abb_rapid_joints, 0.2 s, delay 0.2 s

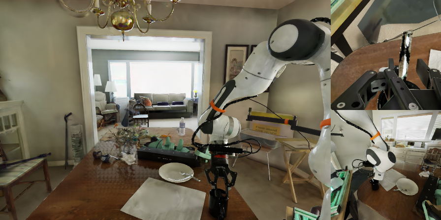R joints -39 15 12 -138 23 115 17, 327 -66 137, -33 60 -73, 88 47 0, 40. Camera 159 543 592, 60 -78 -18, -79 -61 1
MoveAbsJ [-38.7,15.1,11.6,-138.5,22.7,115.3,17.2], vmax, fine, tool0;
g_MoveTo 39.9;

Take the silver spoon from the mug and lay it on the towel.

MoveAbsJ [-37.8,13.9,11.1,-140.1,23.0,117.1,17.1], vmax, fine, tool0;
g_MoveTo 40.1;
